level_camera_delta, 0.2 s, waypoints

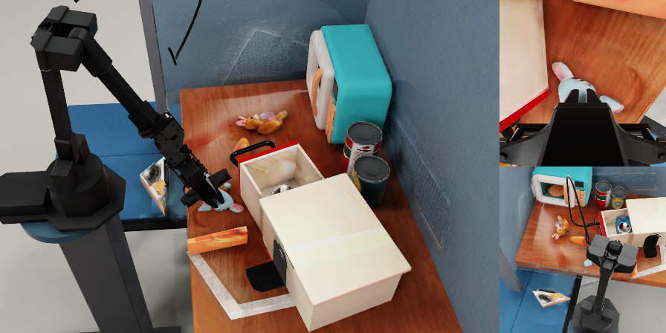R -65 785 633, 35 92 16, -82 38 -42, 4. Camera 810, 0 74 67, 100 0 0

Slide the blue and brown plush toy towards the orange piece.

R498503501500499502531
